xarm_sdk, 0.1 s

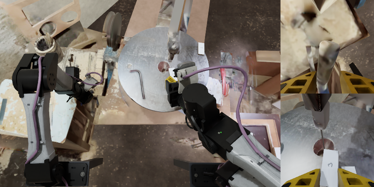R 298 -108 40, 82 26 -51, 29 -96 -2, 21. L 353 279 -377, 13 -12 -98, -60 -80 2, 28. Camera 81 7 627, 27 -1 -96, 1 -100 1
right.set_servo_cartesian([298.1, -107.8, 39.6, -177.6, -59.2, 14.9])
right.set_gripper_position(185)
left.set_servo_cartesian([352.9, 278.7, -377.2, 179.1, -9.9, -36.9])
left.set_gripper_position(252)

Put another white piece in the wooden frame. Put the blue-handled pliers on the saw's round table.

right.set_servo_cartesian([298.4, -147.4, 46.7, -179.3, -58.3, 17.9])
right.set_gripper_position(0)
left.set_servo_cartesian([372.5, 293.3, -321.2, 180.8, -12.0, -37.3])
left.set_gripper_position(0)
